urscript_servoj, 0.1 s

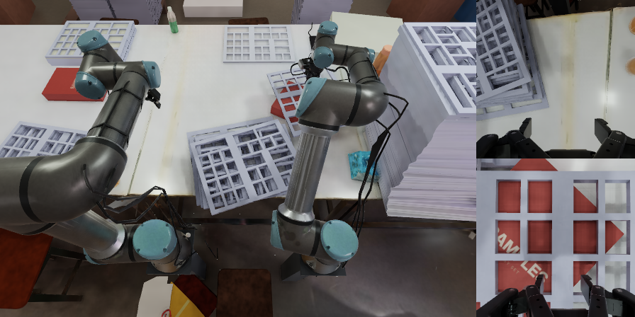R joints 77 -45 62 -106 -90 63, 782 -329 77, -1 0 -100, 97 24 -1, 55. L joints 93 -89 103 -105 -103 4, 490 378 244, 5 -23 -97, 2 97 -23, 87. Camera -171 19 984, 51 1 -86, 1 -100 -1
servoj([1.3393, -0.7852, 1.0839, -1.8578, -1.5688, 1.1002]) # right
rq_move(94) # right
servoj([1.6300, -1.5613, 1.7901, -1.8367, -1.8052, 0.0635]) # left
rq_move(2) # left

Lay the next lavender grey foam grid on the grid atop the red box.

servoj([1.3402, -0.7913, 1.0799, -1.8533, -1.5694, 1.1014]) # right
rq_move(93) # right
rq_move(1) # left
